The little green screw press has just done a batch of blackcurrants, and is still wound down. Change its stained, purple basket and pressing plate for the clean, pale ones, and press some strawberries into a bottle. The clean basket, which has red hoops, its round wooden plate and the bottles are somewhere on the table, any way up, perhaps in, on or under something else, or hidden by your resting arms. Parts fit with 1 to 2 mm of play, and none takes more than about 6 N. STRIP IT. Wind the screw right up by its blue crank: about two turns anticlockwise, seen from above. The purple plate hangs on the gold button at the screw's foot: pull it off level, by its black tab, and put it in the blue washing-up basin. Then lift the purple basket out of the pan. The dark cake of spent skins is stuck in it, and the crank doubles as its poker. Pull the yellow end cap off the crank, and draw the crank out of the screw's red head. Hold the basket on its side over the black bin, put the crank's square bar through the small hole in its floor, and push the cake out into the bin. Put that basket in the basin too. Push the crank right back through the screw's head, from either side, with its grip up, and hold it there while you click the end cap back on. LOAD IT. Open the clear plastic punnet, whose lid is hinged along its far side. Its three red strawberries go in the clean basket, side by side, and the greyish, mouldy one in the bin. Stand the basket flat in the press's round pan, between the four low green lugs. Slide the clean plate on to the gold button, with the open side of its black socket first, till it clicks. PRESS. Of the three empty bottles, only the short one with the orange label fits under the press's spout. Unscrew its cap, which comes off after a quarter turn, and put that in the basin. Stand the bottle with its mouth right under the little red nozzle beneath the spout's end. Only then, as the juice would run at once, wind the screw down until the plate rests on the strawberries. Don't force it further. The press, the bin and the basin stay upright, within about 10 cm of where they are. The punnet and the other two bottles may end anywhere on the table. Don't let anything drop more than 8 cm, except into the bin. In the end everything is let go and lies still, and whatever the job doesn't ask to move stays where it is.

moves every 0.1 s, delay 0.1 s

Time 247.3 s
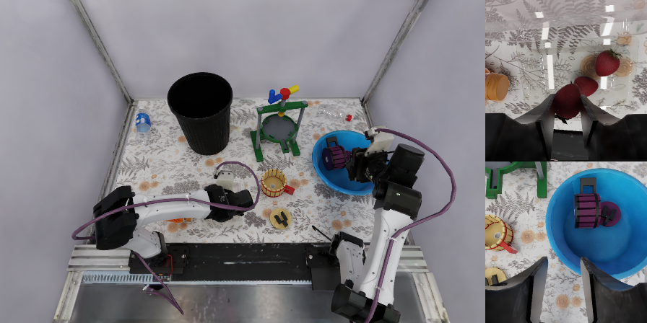C559 R585673356487551585599499516039 L484721335490584554599513499027

L540478512504502500500
L541479516504503499500
L544478519505503497500
L545478522506504496500
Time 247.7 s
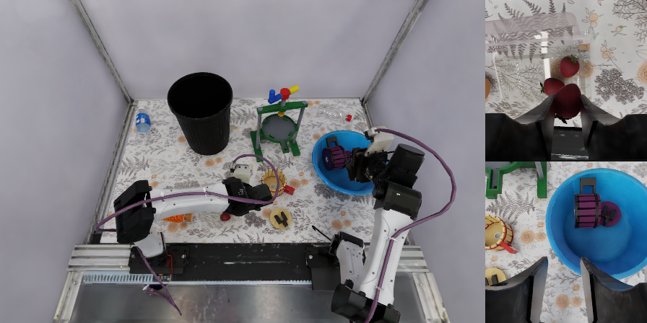C559 R585673356487551585599499516039 L496717338490583554599513498027

L532483517506504497500
L531485520506504498500
L533486524506504498500
L543484531507504497500
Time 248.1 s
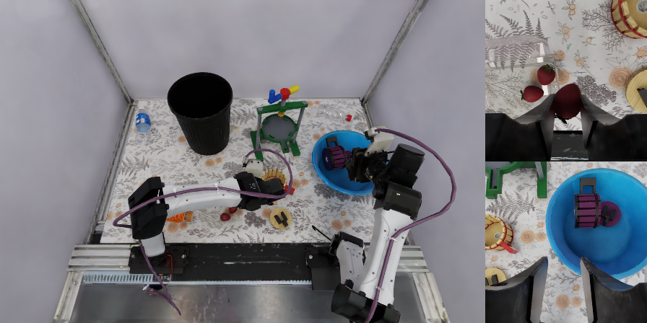C559 R585673356487551585599499516039 L505714342493583555599512494027

L534486526507503497500
L531492528507503496500
L531496530506503496500
L537498536507502494500
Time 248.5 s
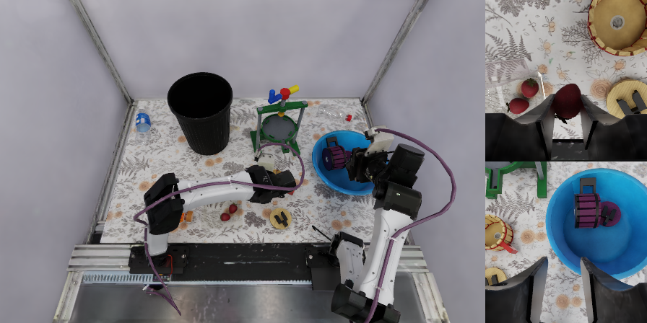C559 R585673356487551585599499516039 L513715347494583556599512492027

L534497532507502494500
L529499527506502494500
L526498523506503493500
L526497523505502493500
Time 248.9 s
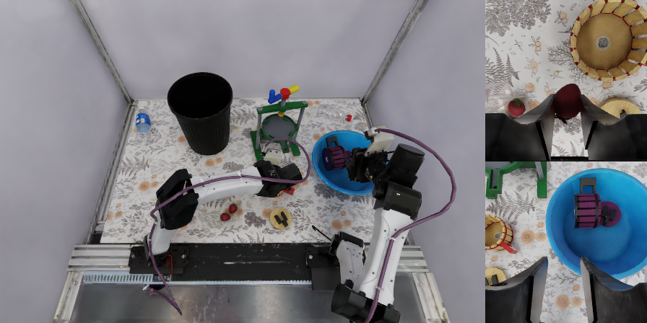C559 R585673356487551585599499516039 L519718354495582557599512491027

L525498522505502493500
L524497520505502493500
L522495518505502493500
L521494516504502493500
